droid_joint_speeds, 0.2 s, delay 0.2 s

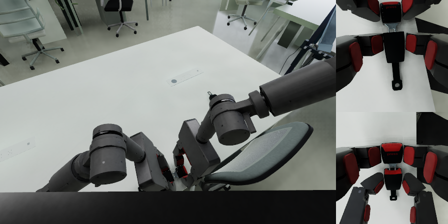R joints 10 103 -33 -88 -74 -47 -19, 380 -68 19, -5 16 -99, -94 -35 -1, 30. L joints -100 -109 163 -110 -5 113 -4, 357 -4 27, 8 -30 -95, -97 -25 0, 30. Torso joints 582. Base. Head 0 52. Camera 139 -2 764, 62 -1 -79, -1 -100 0

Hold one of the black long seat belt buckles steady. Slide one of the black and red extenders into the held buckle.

[-0.09, -0.02, 0.12, 0.00, -0.13, -0.10, 0.07, 0.82, 0.00, 0.00, 0.00, 0.00, 0.00, 0.00, 0.00, 0.81, 0.000, 0.000, 0.000, 0.00, 0.00, 0.00]
